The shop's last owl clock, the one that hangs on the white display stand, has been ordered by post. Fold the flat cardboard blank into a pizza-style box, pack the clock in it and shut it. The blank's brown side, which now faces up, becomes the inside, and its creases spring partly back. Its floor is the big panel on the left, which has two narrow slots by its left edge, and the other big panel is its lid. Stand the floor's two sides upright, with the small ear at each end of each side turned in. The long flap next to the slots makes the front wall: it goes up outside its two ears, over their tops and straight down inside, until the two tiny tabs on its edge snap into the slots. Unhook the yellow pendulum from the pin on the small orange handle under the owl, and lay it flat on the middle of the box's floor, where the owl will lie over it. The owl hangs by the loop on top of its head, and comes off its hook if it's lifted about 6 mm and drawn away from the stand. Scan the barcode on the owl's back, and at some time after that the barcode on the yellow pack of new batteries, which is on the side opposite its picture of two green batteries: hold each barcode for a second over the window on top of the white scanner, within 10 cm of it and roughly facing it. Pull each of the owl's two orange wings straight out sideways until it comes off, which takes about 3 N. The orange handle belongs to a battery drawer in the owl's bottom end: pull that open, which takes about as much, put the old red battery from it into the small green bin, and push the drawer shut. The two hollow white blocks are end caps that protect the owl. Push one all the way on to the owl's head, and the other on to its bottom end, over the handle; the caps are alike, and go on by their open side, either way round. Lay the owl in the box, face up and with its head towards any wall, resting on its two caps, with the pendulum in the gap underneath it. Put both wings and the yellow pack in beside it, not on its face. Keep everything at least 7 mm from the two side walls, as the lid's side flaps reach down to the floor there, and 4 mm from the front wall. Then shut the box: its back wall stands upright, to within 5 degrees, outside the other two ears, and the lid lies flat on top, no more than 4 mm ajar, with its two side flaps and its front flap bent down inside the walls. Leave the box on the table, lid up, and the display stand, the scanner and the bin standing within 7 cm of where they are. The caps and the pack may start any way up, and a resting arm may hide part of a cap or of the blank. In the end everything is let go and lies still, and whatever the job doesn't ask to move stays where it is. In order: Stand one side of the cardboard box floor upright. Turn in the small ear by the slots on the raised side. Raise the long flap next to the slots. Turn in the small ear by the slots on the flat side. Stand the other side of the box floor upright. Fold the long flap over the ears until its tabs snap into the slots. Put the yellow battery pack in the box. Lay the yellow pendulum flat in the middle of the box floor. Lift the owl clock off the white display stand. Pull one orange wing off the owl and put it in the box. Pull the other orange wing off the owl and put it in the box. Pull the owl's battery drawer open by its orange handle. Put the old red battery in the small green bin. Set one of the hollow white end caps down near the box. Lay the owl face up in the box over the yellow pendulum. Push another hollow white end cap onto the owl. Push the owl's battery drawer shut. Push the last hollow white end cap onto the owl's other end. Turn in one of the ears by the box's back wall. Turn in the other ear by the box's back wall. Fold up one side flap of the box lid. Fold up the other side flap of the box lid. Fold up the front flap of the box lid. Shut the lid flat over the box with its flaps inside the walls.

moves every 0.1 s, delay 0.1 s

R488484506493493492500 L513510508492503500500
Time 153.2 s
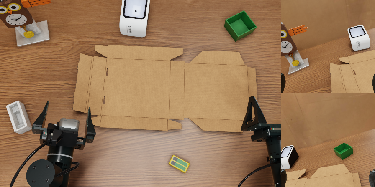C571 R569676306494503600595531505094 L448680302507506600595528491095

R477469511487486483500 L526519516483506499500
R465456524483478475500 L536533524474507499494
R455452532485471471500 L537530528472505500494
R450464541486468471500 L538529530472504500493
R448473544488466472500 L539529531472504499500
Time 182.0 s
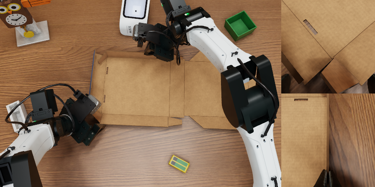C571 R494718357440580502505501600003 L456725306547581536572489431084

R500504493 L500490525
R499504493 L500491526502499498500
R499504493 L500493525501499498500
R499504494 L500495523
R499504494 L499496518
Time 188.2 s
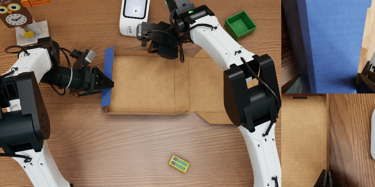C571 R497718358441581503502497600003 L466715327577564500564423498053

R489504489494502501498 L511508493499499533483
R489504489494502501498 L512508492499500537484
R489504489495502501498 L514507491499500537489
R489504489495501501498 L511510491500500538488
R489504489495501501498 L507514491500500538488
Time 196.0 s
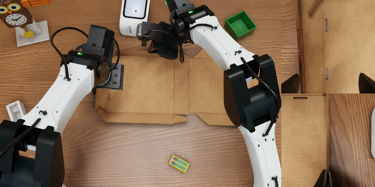C571 R497718358442581503504499600003 L468708331503596527600498495060

R490504489496501501498 L500531486493499503500
R490504489495501501498 L499527485492499503500
R489504489496501501498 L492509482492500503500
R489504489496501501498 L485493479493500503500
R489504489496501501498 L479484470500509500505
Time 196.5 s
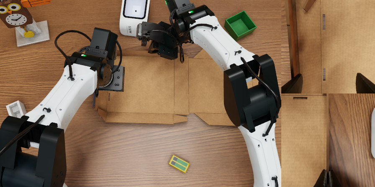C571 R497718358441581503504499600003 L467711327502598522600499496057

R490504489496501501498 L477476468510518496505
R490504489495501501498 L478489456516530494512
R490504489495501501498 L484507449517539494510
R490504490496501501498 L489519443516545494513
R489504490496501501498 L494520442517548493509
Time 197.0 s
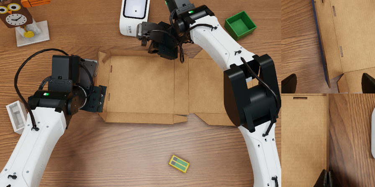C571 R497718358441581503504499600003 L455702314516588545595498470075

R489504489496501501498 L503522453516545493509
R490504490496501501498 L511525463516542493506
R490504489496501501498 L518532478510532494500
R490504489496501501498 L520537487506522495500
R490504489496501501498 L520541492500514495500
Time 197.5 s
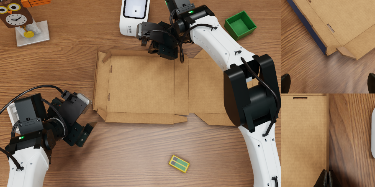C571 R497718358441581503504499600003 L452709305538576552576506436084

R490504490496501501498 L519547489495508495500
R489504490496501501498 L518546489493505495500
R490504490496501501498 L519546487492504495500
R490504489496501501498 L515535484491502495500
R490504489496501501498 L513525481490501495500
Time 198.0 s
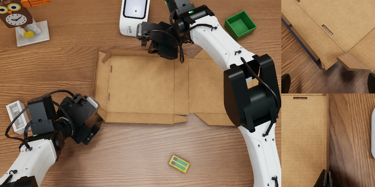C571 R497718358441581503504499600003 L455722308541575552572507431084

R490504489496501501498 L510516482492501496500
R490504490496501501498 L509515484493501496500
R490503490496501501498 L509514484493501496500
R490504489495501501498 L509515484493501496500
R490504489496501501498 L508511486494501497500
